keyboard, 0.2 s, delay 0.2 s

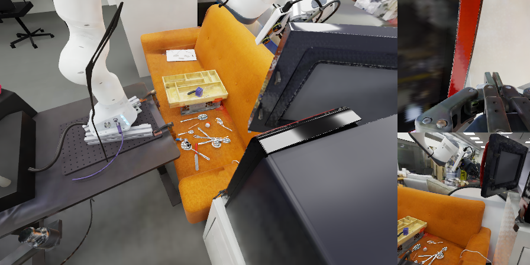R 290 315 394, 7 56 -83, -5 83 56, 4. Camera 1038, 0 81 58, 100 0 0

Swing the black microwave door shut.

> a1 r1 s10 x4
